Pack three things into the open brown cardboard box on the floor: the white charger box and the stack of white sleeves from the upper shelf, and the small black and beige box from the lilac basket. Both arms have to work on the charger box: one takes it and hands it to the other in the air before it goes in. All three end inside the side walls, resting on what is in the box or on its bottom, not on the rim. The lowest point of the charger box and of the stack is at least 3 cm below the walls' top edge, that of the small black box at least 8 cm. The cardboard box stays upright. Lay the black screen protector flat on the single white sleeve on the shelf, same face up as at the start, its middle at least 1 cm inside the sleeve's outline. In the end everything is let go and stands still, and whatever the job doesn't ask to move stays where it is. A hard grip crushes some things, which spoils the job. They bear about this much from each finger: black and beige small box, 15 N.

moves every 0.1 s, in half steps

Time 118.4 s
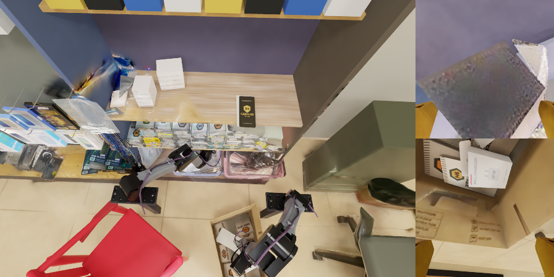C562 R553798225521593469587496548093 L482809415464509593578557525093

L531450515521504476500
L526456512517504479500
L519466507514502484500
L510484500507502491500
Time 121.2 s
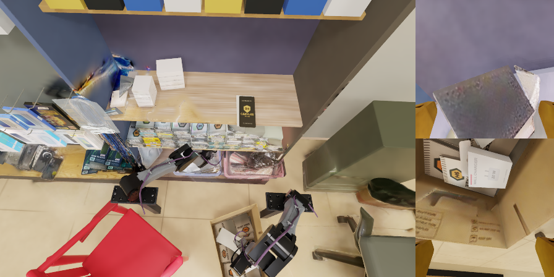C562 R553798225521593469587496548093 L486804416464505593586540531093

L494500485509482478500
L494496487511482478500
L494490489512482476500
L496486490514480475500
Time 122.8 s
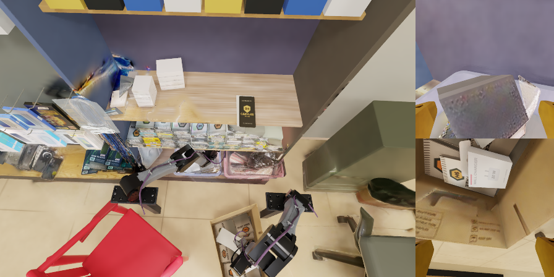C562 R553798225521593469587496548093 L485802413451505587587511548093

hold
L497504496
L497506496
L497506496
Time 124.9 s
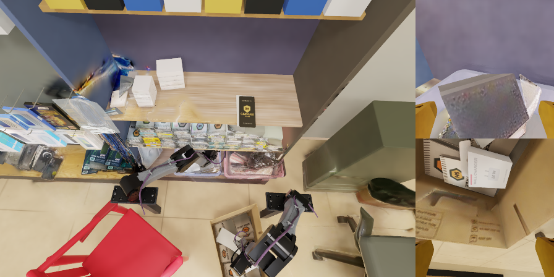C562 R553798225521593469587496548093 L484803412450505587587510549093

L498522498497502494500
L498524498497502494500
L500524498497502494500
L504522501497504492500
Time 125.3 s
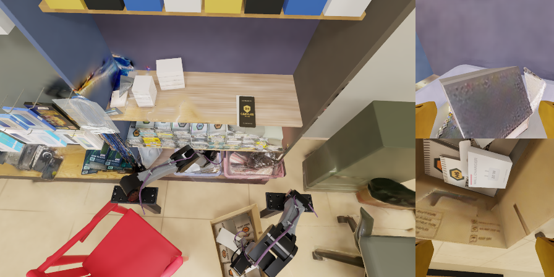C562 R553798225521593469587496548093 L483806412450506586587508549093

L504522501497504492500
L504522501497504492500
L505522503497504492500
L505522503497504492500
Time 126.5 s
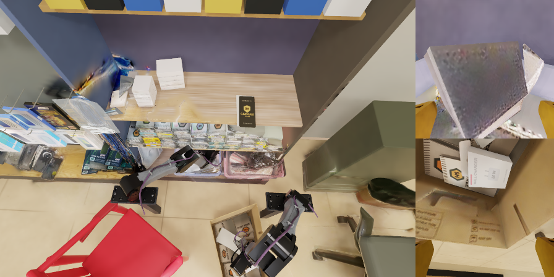C562 R553798225521593469587496548093 L485813411458513590590498543093

L527490516506510477500
L523490515507508479500
L523490515505508481500
L527486514505508481500
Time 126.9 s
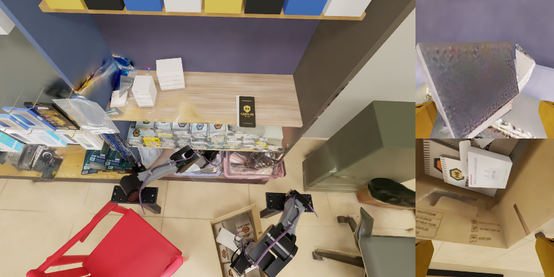C562 R553798225521593469587496548093 L487813412461515591591492540093

L527486514505508481500
L529484516507508479500
L533482515507508479500
L533480515507508479500
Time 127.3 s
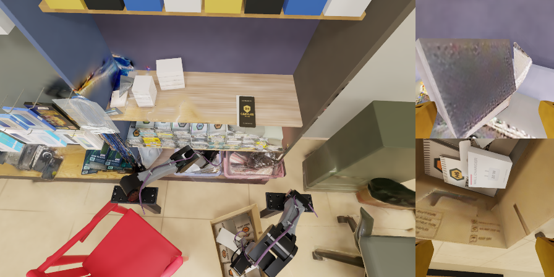C562 R553798225521593469587496548093 L488813412464516592592489538093

L537478516507508479500
L541476516506510477500
L541474518507510479500
L543474517507510479500
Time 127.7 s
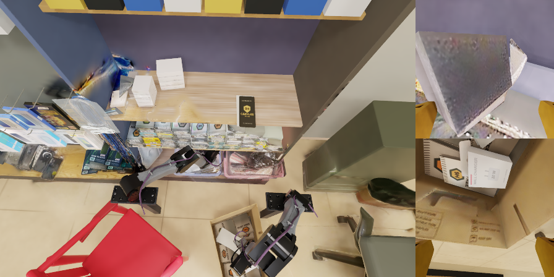C562 R553798225521593469587496548093 L490814412467517593592486535093

L544470519508508476500
L544470519508508476500
L544472519506508477500
L541476518507508479500
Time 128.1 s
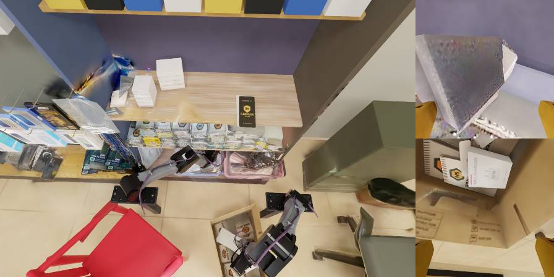C562 R553798225521593469587496548093 L493813413470517594592480533093

L537476516505508479500
L539478516505508481500
L534484513503508481500
L532482513503508483500
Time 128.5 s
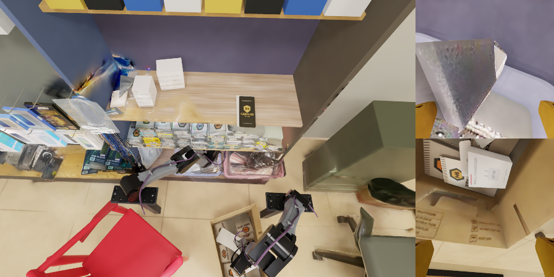C562 R553798225521593469587496548093 L496811414474517595592474530093

L528486512502506488500
L524486510502506489500
L522486511502504489500
L517490507501504492500
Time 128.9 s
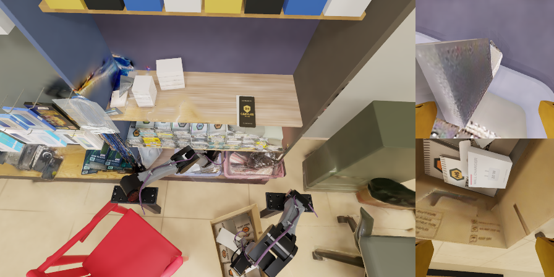C562 R553798225521593469587496548093 L497811415475517595592472529093

L517490507501504492500
L515490508501504494500
L513490506
L509492507
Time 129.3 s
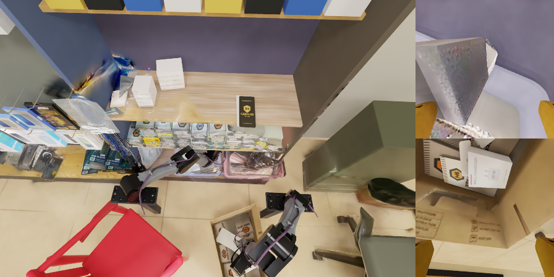C562 R553798225521593469587496548093 L499810415477518596591469527093

L505494503
L503494504
L502496502
L502496502
L502496502
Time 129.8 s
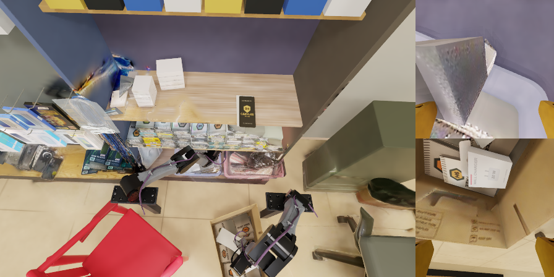C562 R553798225521593469587496548093 L499810416477518596591469527093

L502496502
L500496502
L500496502
L500496502
L500496502
L500496502
L500496502
L500496502
L500496502
L500496500
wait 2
L507496503501502496500
L511494504501506492500
L515494506500508490500
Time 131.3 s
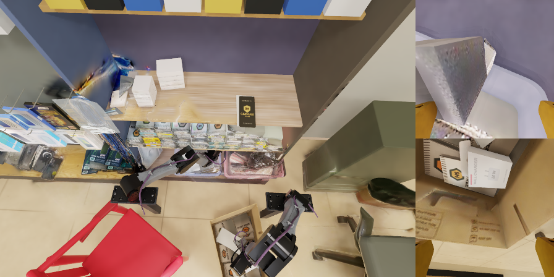C562 R553798225521593469587496548093 L500810416478518596591469527093

L519492507502512486500
L523488506501512484500
L526486508503510483500
L528482510503510481500
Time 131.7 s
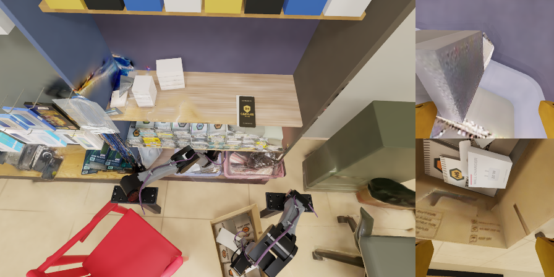C562 R553798225521593469587496548093 L501811415482520596591467524093

L530478511505510481500
L532478509505510481500
L536476509505512481500
L538476508505512479500
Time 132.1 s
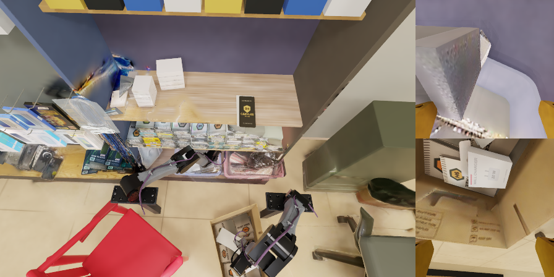C562 R553798225521593469587496548093 L503812415485521597591464521093

L540474508505512479500
L537474506505510479500
L537470506505508479500
L537470506505506479500
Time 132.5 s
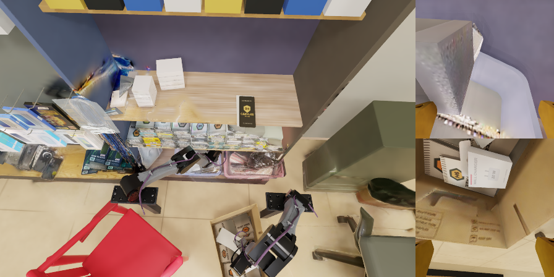C562 R553798225521593469587496548093 L506812415490522597590460518093

L537468506504506477500
L532470507503504481500
L526472510504504485500
L522474509502502489500
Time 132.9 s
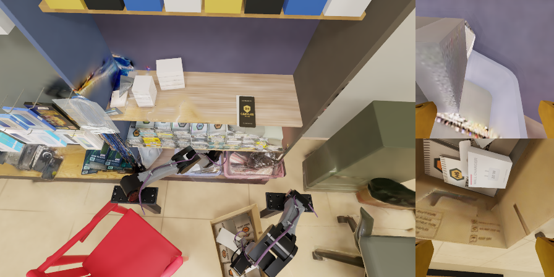C562 R553798225521593469587496548093 L508810415493522597587455517093

L515478508503502491500
L515478508503502493500
L513480508503502493500
L513482508
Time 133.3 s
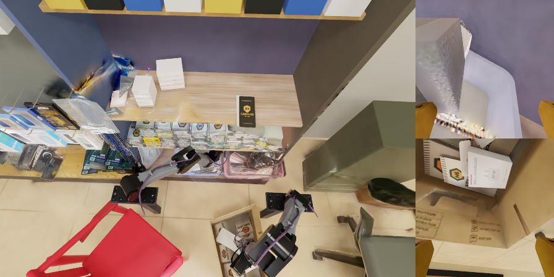C562 R553798225521593469587496548093 L509809415493521597587453516093

L509486507
L505490505
L503492504
L500494502
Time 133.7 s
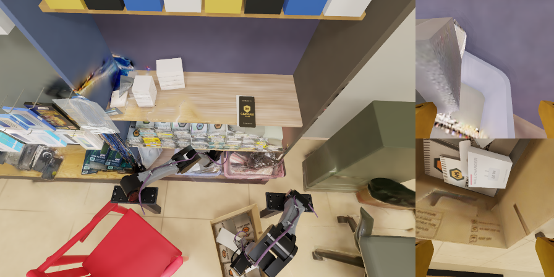C562 R553798225521593469587496548093 L510808415494521598586452515093

L500496502
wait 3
L504498497
L508498497501500496500
L509496494
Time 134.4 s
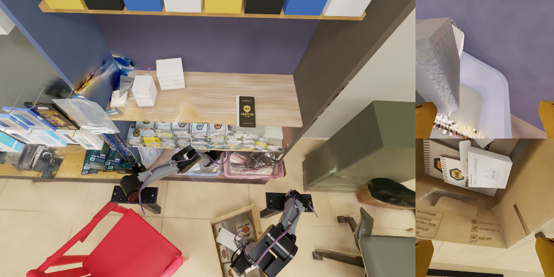C562 R553798225521593469587496548093 L511807416495521598586451515093

L513498494501500494500
L508502489
L508502487499500494500
L503506481
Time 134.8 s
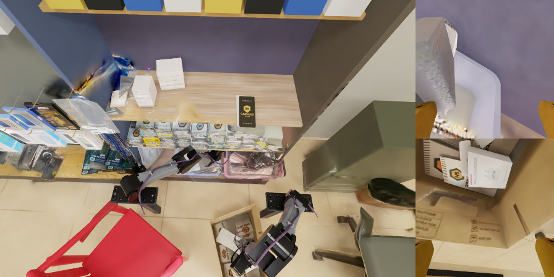C562 R553798225521593469587496548093 L513806415496520598584447514093

L501504480497498496500
L494506477498494498500
L490510473498492500500
L483514472499490504500
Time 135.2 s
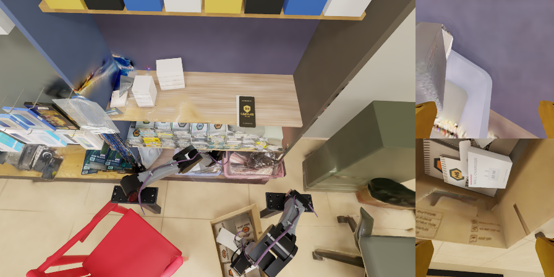C562 R553798225521593469587496548093 L515804414497520598581444514093

L475518472499488508500
L467518473500486510500
L466516475500484510500
L464514477500482512500
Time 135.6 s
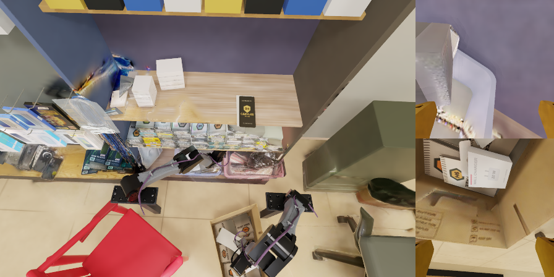C562 R553798225521593469587496548093 L514804412494519598582445516093

L466512477500482512500
L466514477500484512500
L462516476498484514500
L460520476499482516500
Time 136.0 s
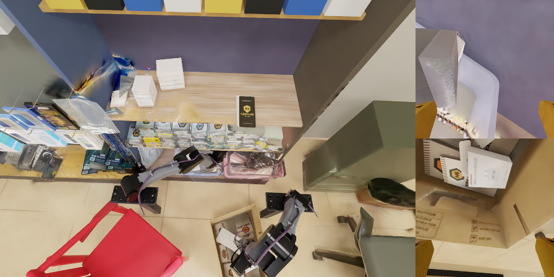C562 R553798225521593469587496548093 L512803411489518598582446519093

L460520478499484516500
L460520478499484516500
L460522476499484516500
L460522476497484517500
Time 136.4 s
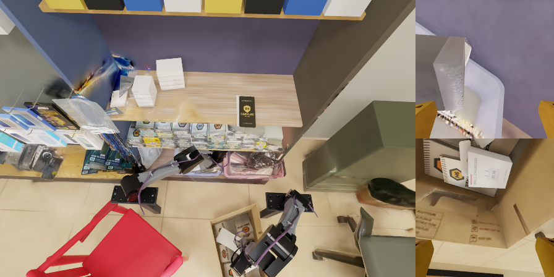C562 R553798225521593469587496548093 L509803410484516597581447522093

L458524476497484517500
L456524477497484519500
L458524476497484519500
L456524477495486519500
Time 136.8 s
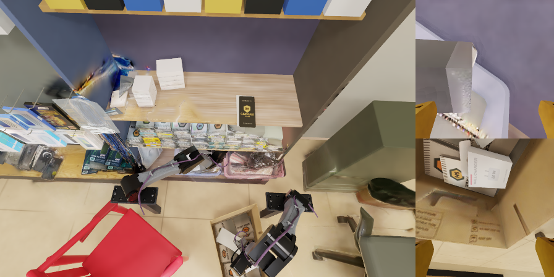C562 R553798225521593469587496548093 L507803409480515597581448525093

L456526477495486521500
L456526477495486521500
L456522479495484519500
L454524479495484519500
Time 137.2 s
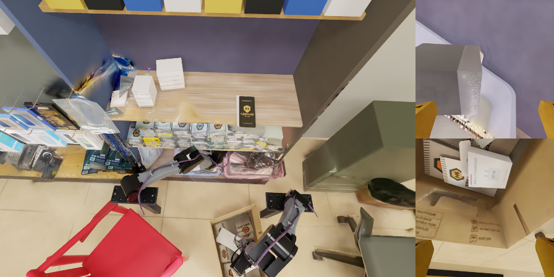C562 R553798225521593469587496548093 L505803409476515596581449528093

L454526479495486521500
L454526479495486521500
L450526480493486521500
L450528478493486521500
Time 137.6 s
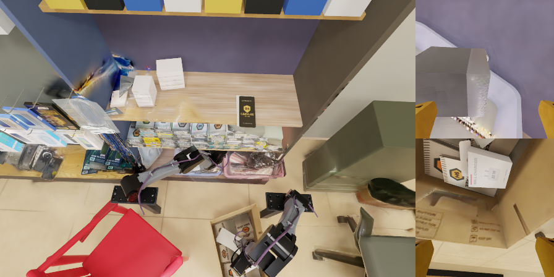C562 R553798225521593469587496548093 L502804408473514595582451530093

L448526480493484521500
L452520481495484521500
L452520481495486521500
L456522481495488519500
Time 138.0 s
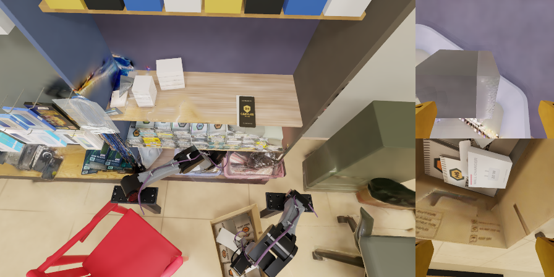C562 R553798225521593469587496548093 L500804407470514595582452532093

L463522482495490519500
L467518485495490517500
L469518485495490517500
L469518485495490517500
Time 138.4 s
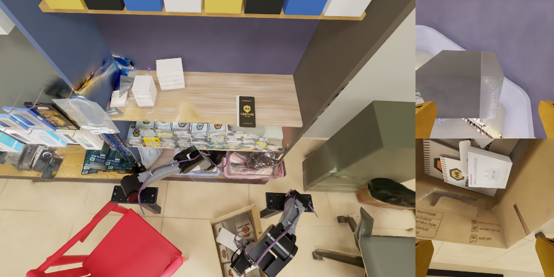C562 R553798225521593469587496548093 L499804407469513594582453533093

L469518485495492517500
L472518486494492515500
L480516489494496513500
L489510494497498509500
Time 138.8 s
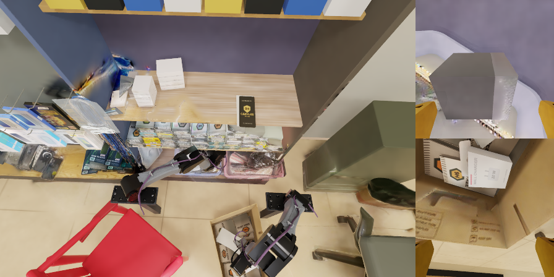C562 R553798225521593469587496548093 L496806405466513593583458536093

L495506497
L496504499
L498504498
L498504498
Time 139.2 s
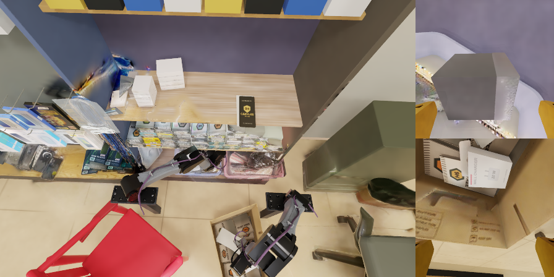C562 R553798225521593469587496548093 L496806405465513593584459537093

L498504498
L498504498
L498504498
hold
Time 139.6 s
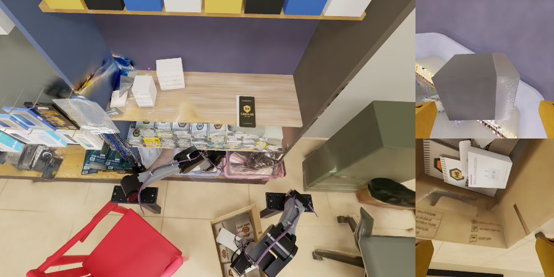C562 R553798225521593469587496548093 L496806405465513593584460537093

L500504500
L500504498
L498506498
L498506498
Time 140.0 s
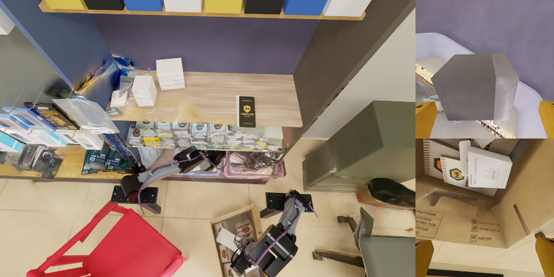C562 R553798225521593469587496548093 L496805405465513593584459537093

L498506498
L498506498
L498506498
L498506498
L494508501500494500500
L492510501502488500500
L489512506502484502500
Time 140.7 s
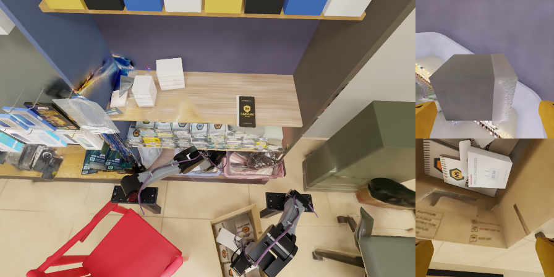C562 R553798225521593469587496548093 L497805406464512593582458537093

L483514507500480502500
L475516506499482506500
L469516507497482507500
L469516507497486507500
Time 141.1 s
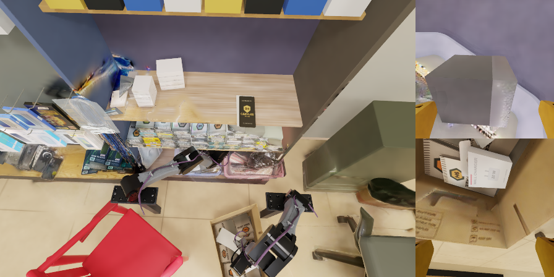C562 R553798225521593469587496548093 L496806407459512590580456542093

L471514507497488507500
L475512506499492506500
L477510506501494506500
L480508503501494506500
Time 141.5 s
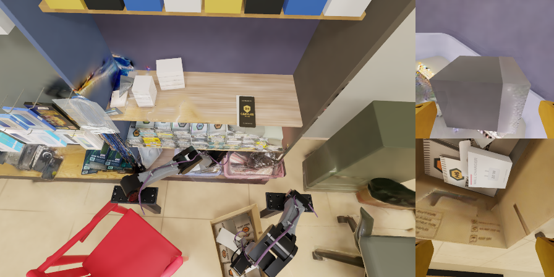C562 R553798225521593469587496548093 L494807408457512589579458544093

L486502504503494504500
L493496505502494502500
L495492505
L492494503
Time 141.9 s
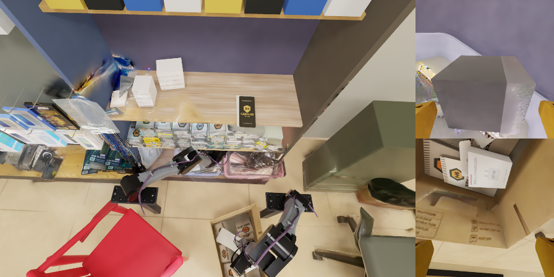C562 R553798225521593469587496548093 L493808408456512589579458544093

L490496502
L492496503
L494498503
L496500501
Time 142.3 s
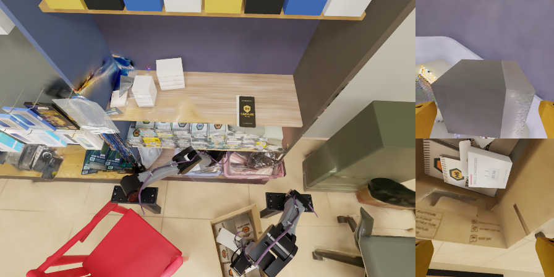C562 R553798225521593469587496548093 L493807409454511588579459546093

L496504499
L497506496
L497506496
L498506498
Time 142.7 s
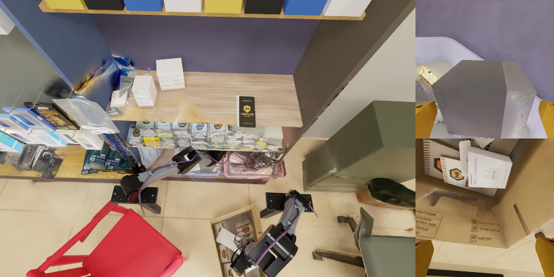C562 R553798225521593469587496548093 L493807409454511588579459546093

L498504498
L500504498
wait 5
L498502498500502500500
L496502499498504498500
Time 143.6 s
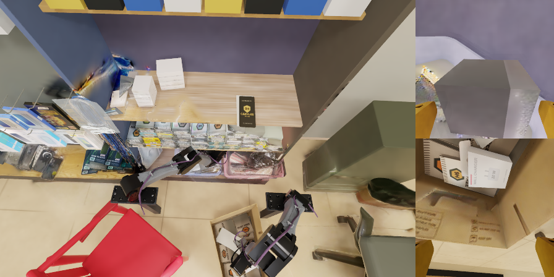C562 R553798225521593469587496548093 L492808409454511588579459546093

L493504497
L496500499496504499500
L509484509499504494500
L516478514503504491500
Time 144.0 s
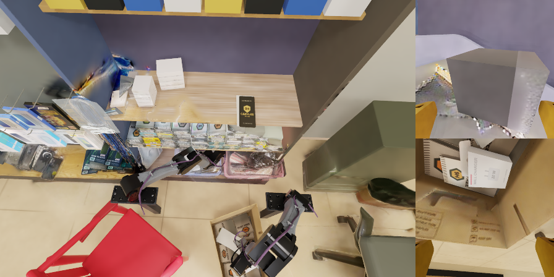C562 R553798225521593469587496548093 L488812406453512588580464547093

L522470521504508489500
L524468525504510487500
L520472525502512489500
L523470529502512489500
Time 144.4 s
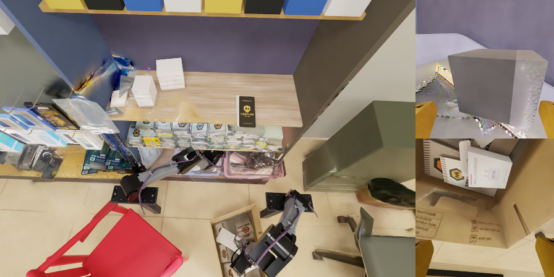C562 R553798225521593469587496548093 L487812406455512588581463546093

L527466530502514489500
L527466530502514489500
L527468528501514492500
L527464530503514491500
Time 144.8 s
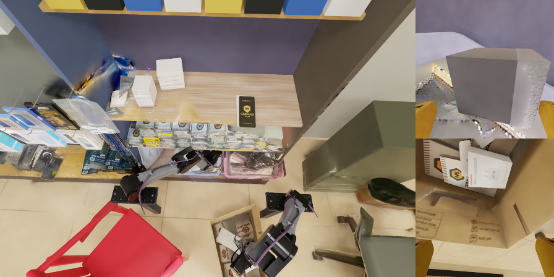C562 R553798225521593469587496548093 L486813407458513590582463544093

L527464530503514491500
L527464530504514489500
L527464530505512491500
L527464530505512491500
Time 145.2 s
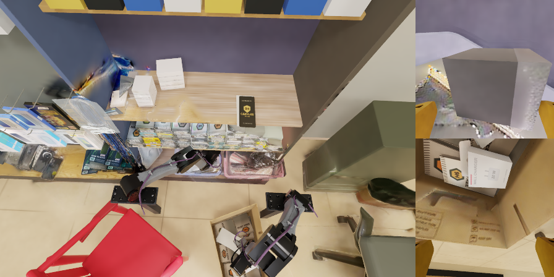C562 R553798225521593469587496548093 L486812408460513591583462542093

L525466530505512491500
L523468531505512491500
L523470529505510493500
L522472527505510493500
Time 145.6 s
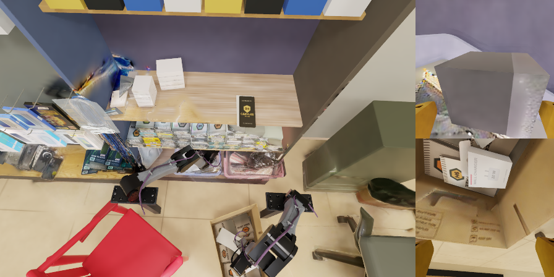C562 R553798225521593469587496548093 L486811410461512591583462541093

L522474527505510493500
L520476525505510493500
L520480523505508493500
L519484517505508495500
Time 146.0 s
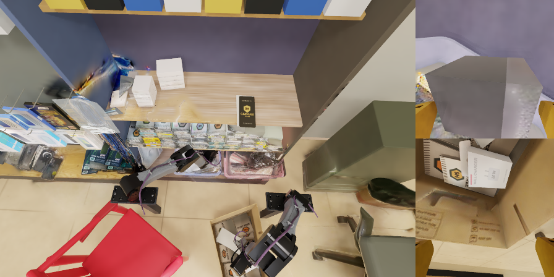C562 R553798225521593469587496548093 L487809412461512591583460540093

L520486513503510495500
L516490510501510496500
L516490510501508496500
L513492508502508498500
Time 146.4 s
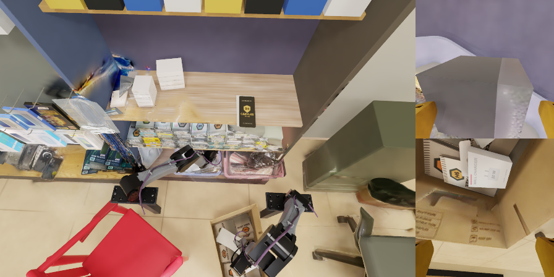C562 R553798225521593469587496548093 L488809413463511592583459538093

L509492507
L507494505
L503496504
hold
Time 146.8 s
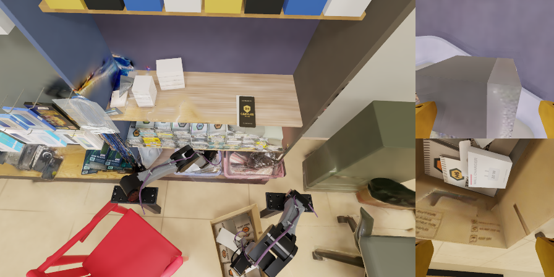C562 R553798225521593469587496548093 L489808414465511593584459536093

hold
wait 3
L503500495
L507498491498502498500
L508498489498504498500
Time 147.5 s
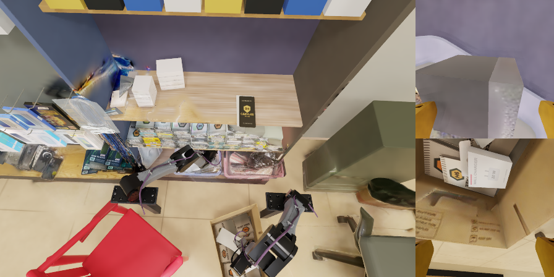C562 R553798225521593469587496548093 L488810413465512593584461536093

L516494487498506498500
L534474497503508493500
L539464504504508489500
L545460505504508489500
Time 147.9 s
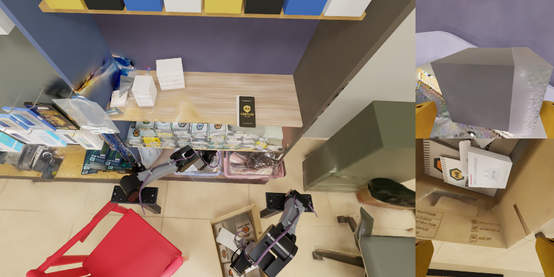C562 R553798225521593469587496548093 L486813411467514593586465536093

L551458504504510489500
L554458506506510487500
L554460506504510489500
L552460508504510489500
